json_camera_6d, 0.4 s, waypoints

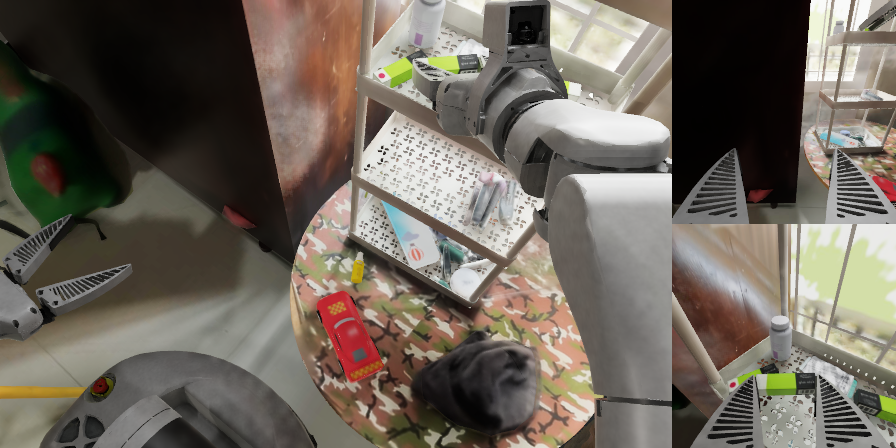R 144 -197 613, -9 -50 86, 100 -8 6, 74. L -358 33 725, 57 -52 64, 79 55 -27, 119. Camera 1019, 0 -43 -90
{"right": {"position": [0.144, -0.197, 0.613], "rotation": [-0.041, -0.863, -0.503, 0.995, -0.081, 0.057], "gripper": 0.074}, "left": {"position": [-0.358, 0.033, 0.725], "rotation": [0.211, -0.656, -0.725, 0.793, 0.548, -0.266], "gripper": 0.119}}

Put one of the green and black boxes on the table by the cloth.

{"right": {"position": [0.122, -0.158, 0.561], "rotation": [0.016, -0.850, -0.526, 1.000, 0.002, 0.027], "gripper": 0.070}, "left": {"position": [-0.358, 0.033, 0.725], "rotation": [0.211, -0.656, -0.725, 0.793, 0.548, -0.266], "gripper": 0.119}}
